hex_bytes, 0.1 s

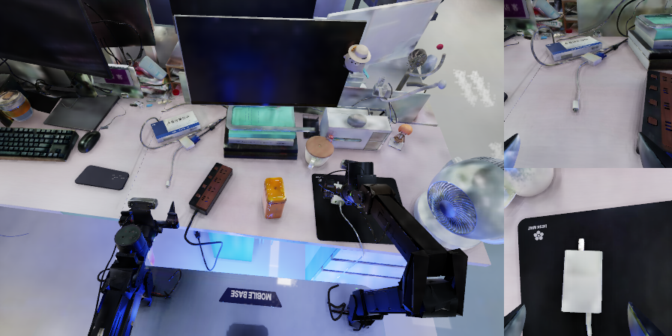R 320 798 458, 7 84 53, 99 2 -16, 79. L -269 774 393, 5 24 97, 100 -1 -4, 87. Camera 877, 2 82 57, 100 -3 0

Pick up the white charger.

82A7FF8287ED7A480E19D800800800800800800000
